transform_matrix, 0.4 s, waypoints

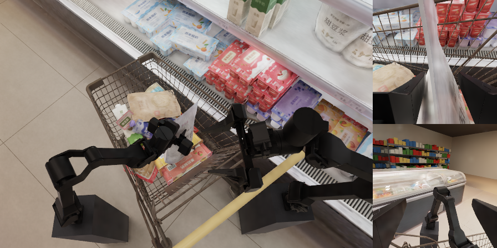R 43 -60 670, -7 100 2, 100 7 5, 85. L 295 2 254, 70 -53 -48, -62 -78 -3, 37. Camera -151 3 1206, 44 -3 -90, -6 -100 0
right matrix: -0.052 0.996 -0.074 0.043 -0.022 0.073 0.997 -0.060 0.998 0.053 0.018 0.670; gripper: 0.085
left matrix: 0.360 -0.621 0.696 0.295 -0.321 -0.783 -0.533 0.002 0.876 -0.032 -0.481 0.254; gripper: 0.037

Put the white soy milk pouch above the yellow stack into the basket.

right matrix: -0.054 0.996 -0.073 0.043 -0.021 0.072 0.997 -0.060 0.998 0.055 0.017 0.670; gripper: 0.086
left matrix: 0.377 -0.627 0.681 0.287 -0.349 -0.778 -0.523 0.010 0.858 -0.041 -0.512 0.245; gripper: 0.000
